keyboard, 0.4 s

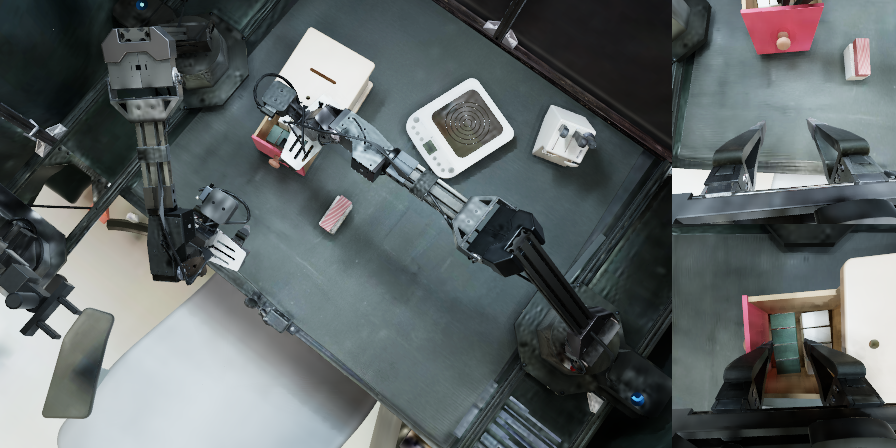R -89 1151 347, -47 86 19, 53 11 84, 40. L -201 1137 181, 30 80 52, 85 2 -53, 56. Camera 1218, 0 99 15, 100 0 0

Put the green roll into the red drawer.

R> d3 r57 w3 i2 j3
